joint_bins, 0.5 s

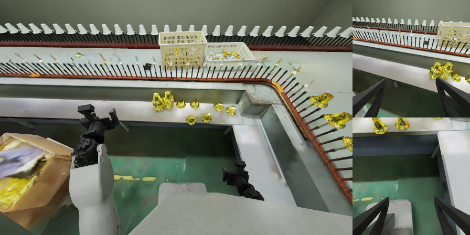R joints 54 -2 -4 131 -8 -37 -4, 239 -260 222, 64 -5 -76, -8 -100 0, 81. L joints -21 7 23 -137 16 44 -3, 458 409 509, 94 23 -26, 24 -97 0, 90. Torso joints -156. Base. Head 0 58. Camera 160 61 944, 53 0 -85, 0 -100 0

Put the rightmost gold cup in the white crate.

128 128 128 128 128 128 128 226 128 128 128 128 128 128 128 253 128 144 128 128 128 128
